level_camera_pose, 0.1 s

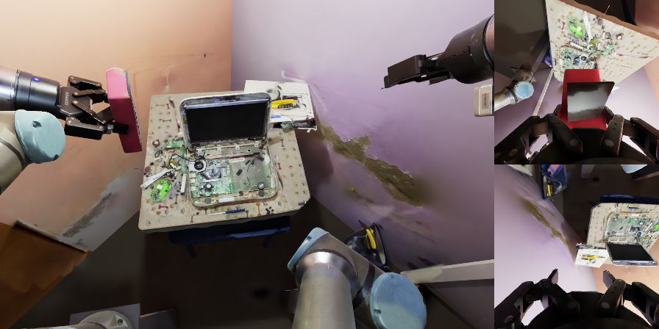R 322 338 356, -6 87 48, -99 2 -16, 88. L -230 458 341, 81 55 19, -32 14 94, 79. Camera 764, 6 89 45, 100 -7 0
R580584339494587548401502484088 L442615335581555519468514594079

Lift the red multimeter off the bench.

L443609327586546523473502596039
